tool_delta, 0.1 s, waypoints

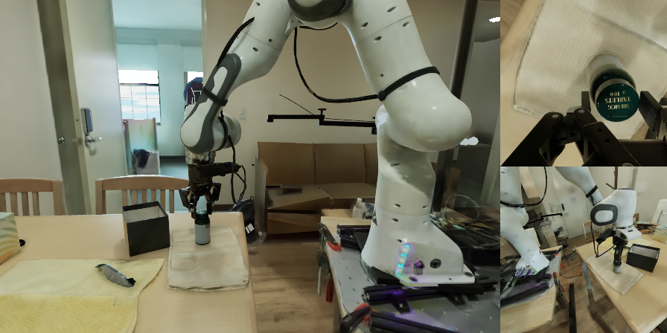R -152 338 803, 1 100 0, -76 1 -65, 52. Camera 443, 0 22 98, 100 -1 0

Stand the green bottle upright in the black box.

R500500500499501500460
